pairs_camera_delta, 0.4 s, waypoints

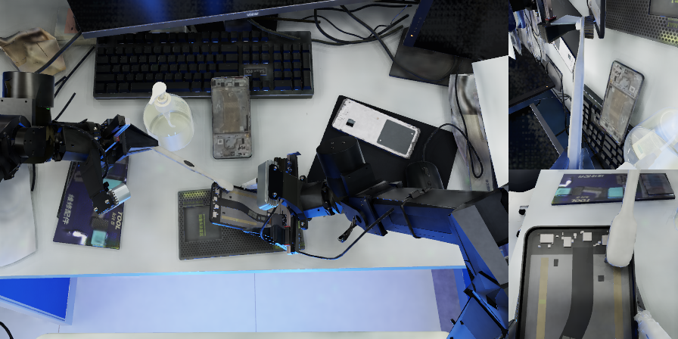R -3 65 848, -90 16 41, 2 -91 41, 74. L -161 -39 764, 80 1 60, -58 30 76, 7. Camera 866, 1 -39 -92

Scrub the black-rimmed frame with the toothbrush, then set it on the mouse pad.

R: position x=+0 y=+0 z=+0 rotation rx=-0.3 ry=+0.3 rz=-0.3 grip=-41 | L: position x=+1 y=+3 z=-1 rotation rx=-0.8 ry=+0.6 rz=+0.1 grip=-7
